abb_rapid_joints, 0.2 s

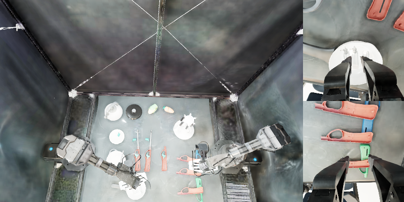R joints 22 -20 41 -1 68 112, -91 -250 132, 0 0 -100, 1 -100 0, 31. L joints -24 16 16 0 59 -135, -166 108 55, 0 0 -100, 35 -94 0, 15. Camera -206 45 1264, 42 -2 -91, 2 -100 3
T_ROB_R: MoveAbsJ [21.7,-19.6,41.2,-0.8,68.2,111.9], vmax, fine, tool0;
T_ROB_R: g_MoveTo 31.1;
T_ROB_L: MoveAbsJ [-24.4,16.5,16.2,0.2,58.6,-134.8], vmax, fine, tool0;
T_ROB_L: g_MoveTo 14.6;

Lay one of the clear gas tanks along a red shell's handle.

T_ROB_R: g_MoveTo 31.2;
T_ROB_L: MoveAbsJ [-24.6,19.7,16.0,0.4,57.5,-135.1], vmax, fine, tool0;
T_ROB_L: g_MoveTo 15.7;
